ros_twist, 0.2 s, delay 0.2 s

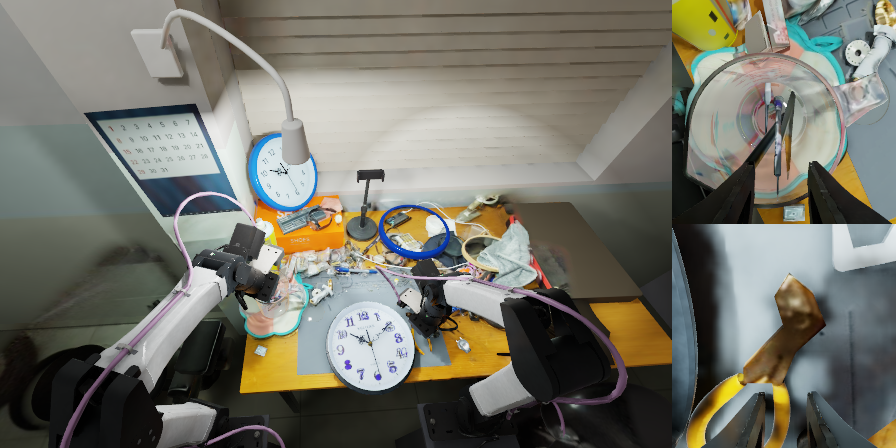R 219 -237 13, 0 0 -100, 59 -81 0, 20. L 299 182 156, 33 -16 -93, -42 -91 0, 27. Camera -66 27 822, 65 -4 -76, -6 -100 0

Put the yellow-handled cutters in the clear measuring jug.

right_twist: {linear: {x: -0.003, y: 0.002, z: -0.002}, angular: {x: -0.01, y: -0.02, z: 0.00}}
right_gripper: {position: 0.021}
left_twist: {linear: {x: -0.001, y: 0.000, z: 0.004}, angular: {x: 0.00, y: 0.00, z: 0.00}}
left_gripper: {position: 0.028}
